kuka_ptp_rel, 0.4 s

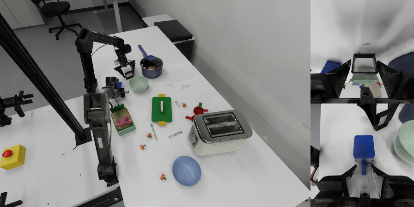R joints 72 118 80 -11 1 -1, 164 199 15, 20 62 -76, 95 -31 0, 38. L joints 25 99 68 -66 29 -74, 288 342 30, 10 -49 -87, 98 21 0, 73. Camera 123 -568 798, 24 58 -78, 92 -39 0

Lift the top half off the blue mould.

R: PTP_REL {A1 0.04, A2 -5.45, A3 4.97, A4 -10.84, A5 -0.31, A6 -0.22}
R: GRIP(67.2)
L: PTP_REL {A1 3.19, A2 -0.56, A3 7.80, A4 -10.03, A5 -0.31, A6 3.57}
L: GRIP(75.7)
